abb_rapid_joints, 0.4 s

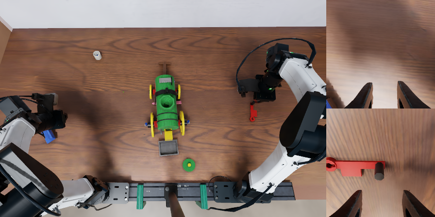R joints -12 117 86 -60 7 -95, 361 -357 71, -4 -11 -99, 99 -15 -2, 36. L joints 43 93 48 -27 19 33, 279 429 77, 46 -2 -89, 8 -99 7, 24. Camera 56 27 794, 34 0 -94, 0 -100 0
T_ROB_R: MoveAbsJ [-12.4,116.9,85.9,-60.2,6.7,-94.7], vmax, fine, tool0;
T_ROB_R: g_MoveTo 35.6;
T_ROB_L: MoveAbsJ [42.9,92.5,48.4,-26.9,18.9,32.7], vmax, fine, tool0;
T_ROB_L: g_MoveTo 23.8;

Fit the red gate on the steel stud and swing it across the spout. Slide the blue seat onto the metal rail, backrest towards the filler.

T_ROB_R: MoveAbsJ [-12.4,116.6,85.4,-60.0,7.4,-94.7], vmax, fine, tool0;
T_ROB_R: g_MoveTo 35.2;
T_ROB_L: MoveAbsJ [48.4,88.7,46.6,-28.7,10.6,22.0], vmax, fine, tool0;
T_ROB_L: g_MoveTo 24.0;
